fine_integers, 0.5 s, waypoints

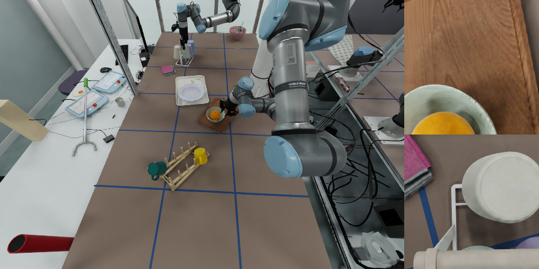R 593 -463 175, 0 1 -100, -26 -97 -1, 62. L 258 313 124, 25 -22 -94, -72 61 -33, 33. Camera 377 1048 914, 2 -57 -82, -100 -3 -1
59311,-46328,17473,-31068,4032,21,6238,25816,31299,12449,-12392,26986,-4599,3341

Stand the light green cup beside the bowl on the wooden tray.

58422,-44195,30044,-30648,3147,-772,2252,25843,31303,12450,-12391,26980,-4615,3280
